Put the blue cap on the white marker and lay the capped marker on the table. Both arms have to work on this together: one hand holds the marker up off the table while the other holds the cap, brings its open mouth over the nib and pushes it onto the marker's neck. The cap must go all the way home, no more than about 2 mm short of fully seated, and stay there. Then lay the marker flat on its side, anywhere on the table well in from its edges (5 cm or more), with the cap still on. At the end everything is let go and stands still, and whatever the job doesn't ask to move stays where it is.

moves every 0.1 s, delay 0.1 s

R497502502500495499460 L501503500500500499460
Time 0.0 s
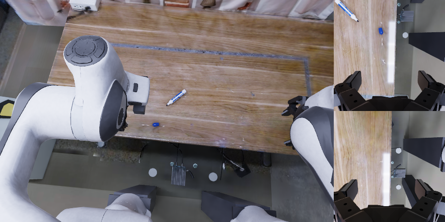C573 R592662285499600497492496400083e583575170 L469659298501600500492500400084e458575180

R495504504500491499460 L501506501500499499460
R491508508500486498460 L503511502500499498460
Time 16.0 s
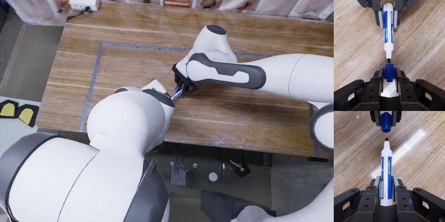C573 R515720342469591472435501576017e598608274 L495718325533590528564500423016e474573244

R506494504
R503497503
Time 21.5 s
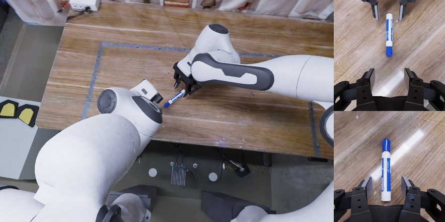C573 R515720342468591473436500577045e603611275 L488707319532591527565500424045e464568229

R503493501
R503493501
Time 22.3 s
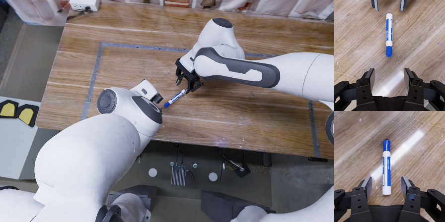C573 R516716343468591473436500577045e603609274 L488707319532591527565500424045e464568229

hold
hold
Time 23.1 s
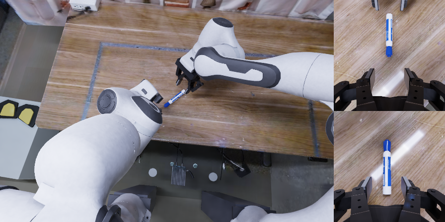C573 R516715343468591472436500577045e603609274 L488707319532591527565500424045e464568229

hold
hold
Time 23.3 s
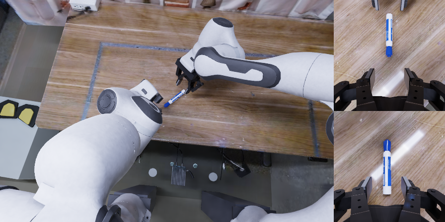C573 R516715343468591472436500577045e603609274 L488707319532591527565500424045e464568229

hold
hold
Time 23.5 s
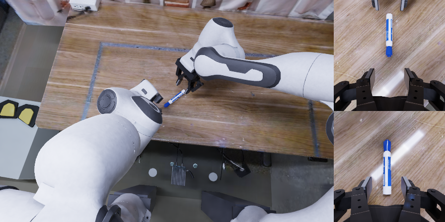C573 R516715343468591472436500577045e603609274 L488707319532591527565500424045e464568229

done
